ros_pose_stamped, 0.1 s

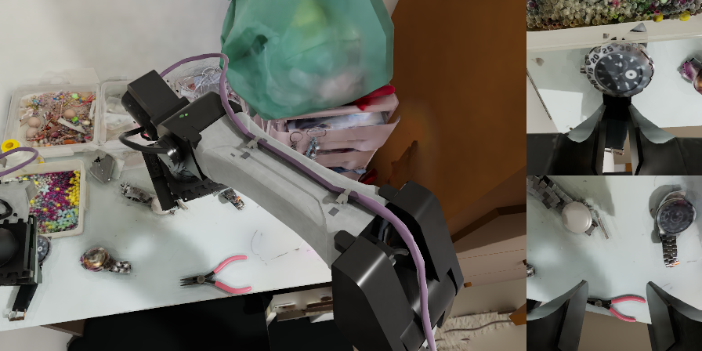R 348 17 101, 32 10 -94, 26 -97 -2, 61. L 267 296 33, 19 -4 -98, -5 -100 3, 21. Camera 72 -11 673, 46 -14 -88, -16 -98 8
right_pose: {position: {x: 0.3478, y: 0.0172, z: 0.1009}, orientation: {x: -0.977, y: -0.128, z: -0.167, w: 0.031}}
right_gripper: {position: 0.0610}
left_pose: {position: {x: 0.2667, y: 0.2959, z: 0.0327}, orientation: {x: 0.995, y: -0.022, z: 0.098, w: 0.017}}
left_gripper: {position: 0.0213}

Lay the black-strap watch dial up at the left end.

right_pose: {position: {x: 0.3831, y: -0.0105, z: 0.0885}, orientation: {x: -0.969, y: -0.165, z: -0.182, w: -0.014}}
right_gripper: {position: 0.0605}
left_pose: {position: {x: 0.2502, y: 0.2993, z: 0.0224}, orientation: {x: 0.997, y: -0.014, z: 0.069, w: 0.004}}
left_gripper: {position: 0.0000}
